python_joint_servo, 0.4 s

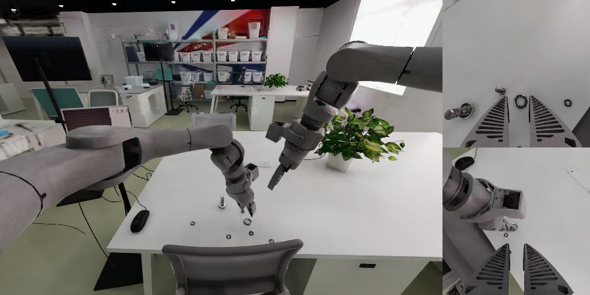R joints 60 -52 -98 -102 92 -78 12, 536 -152 239, 18 23 -96, 78 -62 0, 28. L joints -33 16 94 -73 -108 59 24, 582 -78 64, 25 -26 -93, -72 -70 0, 42. Base. Camera 43 25 630, 89 0 -45, 0 -100 0
right.servo_j([1.042, -0.915, -1.713, -1.776, 1.606, -1.357, 0.202])
right.gripper.move(0.028)
left.servo_j([-0.582, 0.276, 1.637, -1.278, -1.886, 1.034, 0.425])
left.gripper.move(0.042)
base.move(0.000, 0.000, 0.000)

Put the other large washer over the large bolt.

right.gripper.move(0.029)
left.servo_j([-0.537, 0.248, 1.663, -1.242, -1.831, 0.992, 0.393])
left.gripper.move(0.043)
